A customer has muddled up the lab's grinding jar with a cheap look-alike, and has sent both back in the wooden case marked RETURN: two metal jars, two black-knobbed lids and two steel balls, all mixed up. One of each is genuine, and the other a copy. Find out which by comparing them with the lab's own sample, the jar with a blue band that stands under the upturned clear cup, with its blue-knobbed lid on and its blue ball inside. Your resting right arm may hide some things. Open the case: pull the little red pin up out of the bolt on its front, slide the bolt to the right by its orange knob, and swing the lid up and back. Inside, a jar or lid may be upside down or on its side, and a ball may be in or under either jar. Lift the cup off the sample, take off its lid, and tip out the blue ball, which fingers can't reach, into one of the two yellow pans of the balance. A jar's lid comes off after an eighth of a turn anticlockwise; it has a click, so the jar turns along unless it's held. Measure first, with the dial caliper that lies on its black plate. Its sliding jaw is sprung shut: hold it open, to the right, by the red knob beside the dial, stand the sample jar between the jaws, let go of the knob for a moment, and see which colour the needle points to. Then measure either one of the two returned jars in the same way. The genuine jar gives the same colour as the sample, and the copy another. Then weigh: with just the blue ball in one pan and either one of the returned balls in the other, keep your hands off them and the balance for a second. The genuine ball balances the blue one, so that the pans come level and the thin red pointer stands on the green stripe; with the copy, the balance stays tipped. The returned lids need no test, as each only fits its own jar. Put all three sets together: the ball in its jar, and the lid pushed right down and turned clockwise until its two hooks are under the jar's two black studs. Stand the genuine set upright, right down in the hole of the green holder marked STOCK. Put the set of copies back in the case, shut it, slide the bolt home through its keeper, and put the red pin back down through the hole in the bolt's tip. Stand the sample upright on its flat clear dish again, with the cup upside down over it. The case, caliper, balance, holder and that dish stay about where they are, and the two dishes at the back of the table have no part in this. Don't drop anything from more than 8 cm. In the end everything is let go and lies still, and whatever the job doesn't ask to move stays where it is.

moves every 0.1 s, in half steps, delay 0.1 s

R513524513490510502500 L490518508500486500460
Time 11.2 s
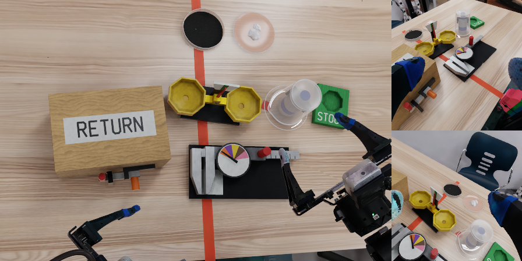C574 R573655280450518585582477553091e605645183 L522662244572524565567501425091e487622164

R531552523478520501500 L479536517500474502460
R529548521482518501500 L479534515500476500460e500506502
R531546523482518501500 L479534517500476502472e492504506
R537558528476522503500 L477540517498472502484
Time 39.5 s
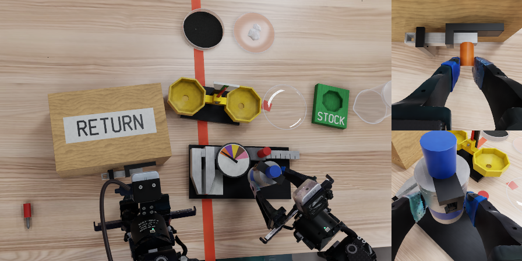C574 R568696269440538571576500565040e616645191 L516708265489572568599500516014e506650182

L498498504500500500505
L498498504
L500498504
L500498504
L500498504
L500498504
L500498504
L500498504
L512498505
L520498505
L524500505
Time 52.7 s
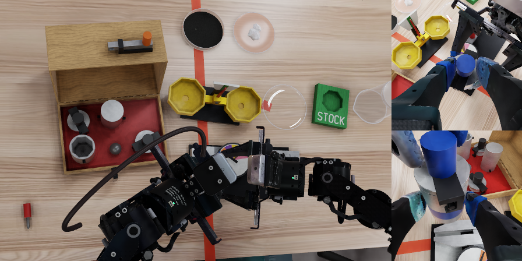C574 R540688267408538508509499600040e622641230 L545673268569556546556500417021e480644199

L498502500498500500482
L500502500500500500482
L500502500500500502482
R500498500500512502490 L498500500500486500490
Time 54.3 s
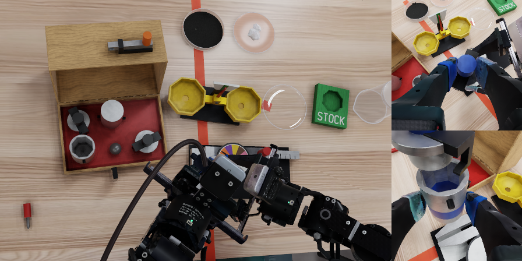C574 R542687270417537542545500589040e624642220 L541665268549557566581499442019e485646190

R540512534498514496490 L466472490
R538510534498514496490 L469492485
R546510542498516498490 L463506476
R558512553498520496490 L455512474500500502490e484454453
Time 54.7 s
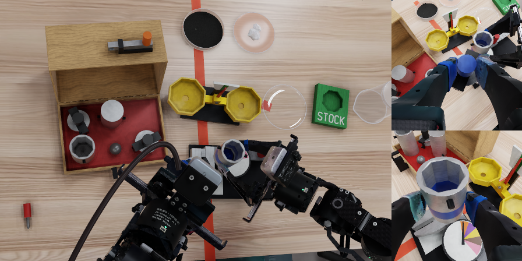C574 R550689276422540549554501584040e626641220 L534661267549556567581499442019e480640187

R542508536498514496490 L471510483e495470468
R534508536498512498490 L485532483
R540512548498516498490 L493552480
R549514560498522496490 L493570474
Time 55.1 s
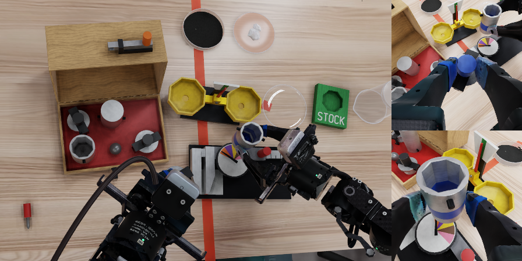C574 R561692286430542558564501577040e626641221 L527665263548555568581501442019e478633180

R528506541500514498490 L499546480
R514508545498512498490 L499546482
R511514561496516498490 L499554482
R515512575498520498490e459522526 L495570474496498500490
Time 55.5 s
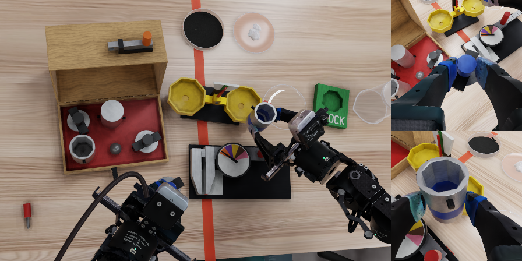C574 R567694296439545565573500568040e624642224 L526675260548555568581501442019e480633177

R510508549500514498490e469516515 L499546480
R504510548498514498490 L501544482
R503518560496516496490 L499554482
R502514576498520498490 L495568476
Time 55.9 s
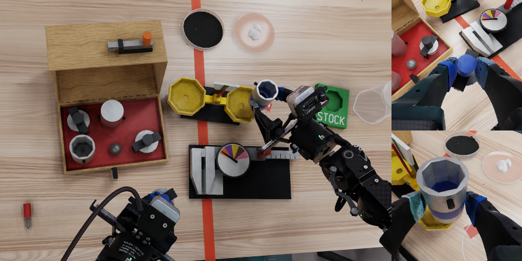C574 R569697305446546570579500561040e618644227 L525684257547556568582501443019e482634176

R503508554498514498490 L499544486
R501502522 L499544486
R500502504 L499556484
L497570476
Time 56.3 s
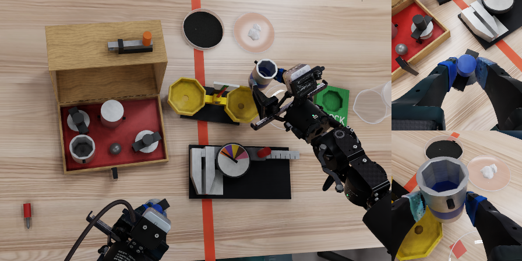C574 R570698316453547575585499553040e611645234 L524697253547556568582501443019e484636177

R496502500 L501560486
R494500500 L502550496
R494500500 L504530502
R496500500 L504518500
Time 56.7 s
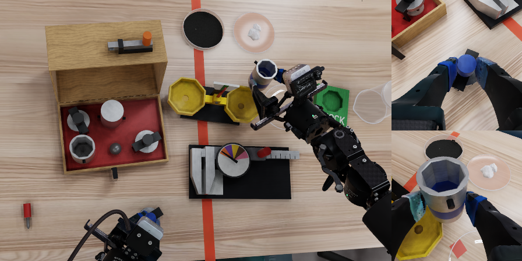C574 R570698316454548575585500553040e611645234 L523708251546557568582500443019e487641179

L506506500500500498516
L506502498500500498517
L506502498500500500513
L504500500
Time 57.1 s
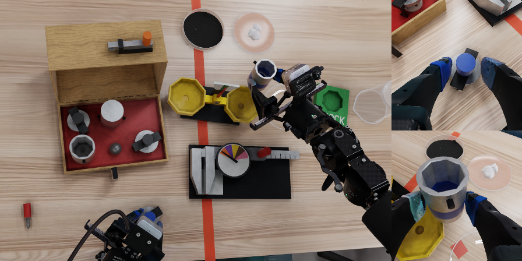C574 R570698316453548575585500553040e611645234 L523710251546557568583500444033e488642180

L504498500
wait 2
L494490490
L489484481
L489488481
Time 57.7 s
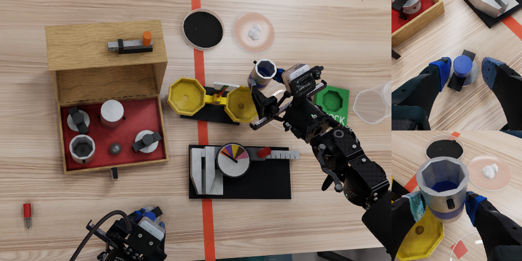C574 R570698316453548575585500553040e611645234 L524709250547557568582500443034e488641179

L487488487
L486486489
L487486487
L488488489
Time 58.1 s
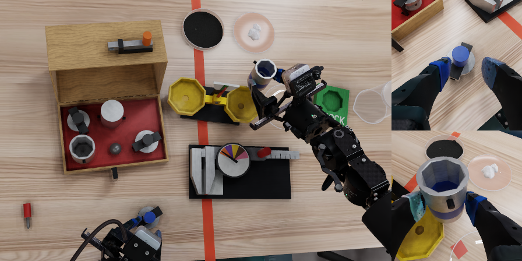C574 R570698316453548575585500553040e611645234 L522707247547557567582500443034e486638177

L488488489
L488488491
L488490491
L492492494
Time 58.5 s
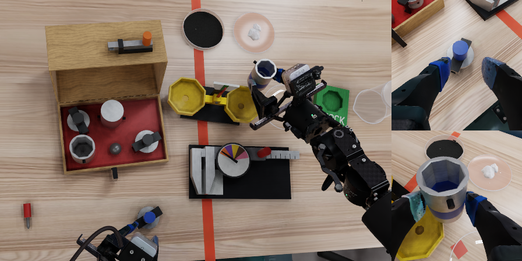C574 R570698316453548575585500553040e611645234 L520705245547557567582500443034e485636176

L494496498
L496496500
L496496502
L496496502
L496498500
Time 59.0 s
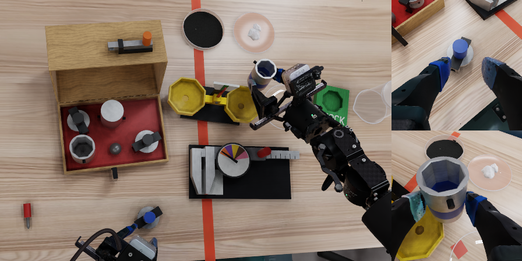C574 R570698316453548575585500553040e611645234 L520705244547557567582500443034e484635175

hold
hold
hold
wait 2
R498500502 L516490505502516496521
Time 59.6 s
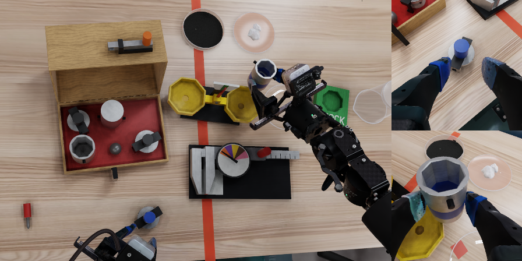C574 R570698316453548575585500553040e611645234 L519704244547557568582500443034e484635175

R494500504 L533480512504532494521
R494500504522478467490 L543474516508538492512
R498500502541458434490 L545472518510538492500
R502500500548450420490 L543474514508540494500
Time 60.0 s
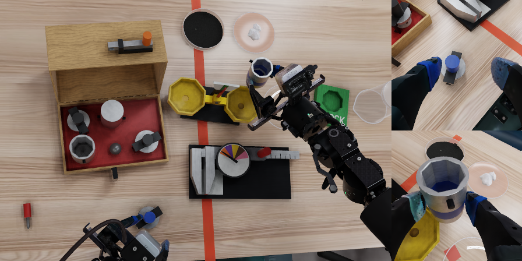C574 R568698316453547575577481560040e611645235 L525701246561553559570499429055e480635180

R508500500552450418490 L543472516508540494500
R504496500552448420490 L543472514508540492500
R502498500550448418490 L543474514508540492500
R506498502550454422490 L541476514506538494500
